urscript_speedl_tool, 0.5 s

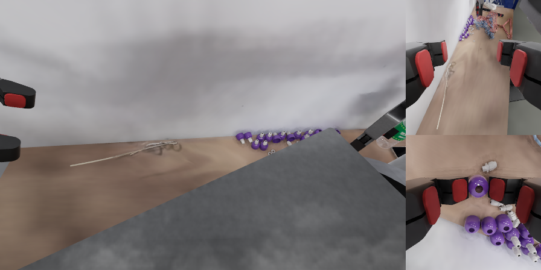R 667 765 423, 0 100 0, -86 0 -51, 9. L -346 282 219, 77 60 20, 26 -1 -97, 106. Base. Head -25 55. Camera 778, -1 84 55, 100 1 0

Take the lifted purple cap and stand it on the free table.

speedl(in_tool([0.005, 0.000, -0.040, -0.01, 0.01, 0.01]), a=5) # right
rq_move(255) # right
speedl(in_tool([0.000, 0.000, 0.000, 0.00, 0.00, 0.00]), a=5) # left
rq_move(0) # left
set_base([0.000, 0.000, 0.000])
set_head([0.00, 0.00])
